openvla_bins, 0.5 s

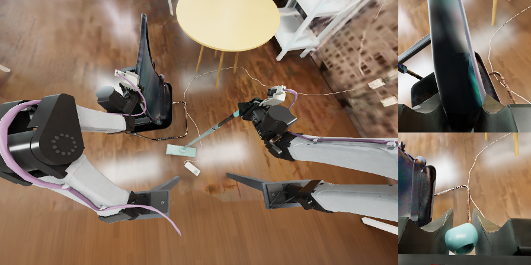R 199 -130 513, -16 -84 52, 92 6 39, 22. L -294 -229 560, 16 -89 44, 93 28 24, 19. Camera 1452, 2 -28 -96

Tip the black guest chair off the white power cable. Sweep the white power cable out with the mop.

173 128 126 129 128 128 0 128 128 128 128 128 128 0
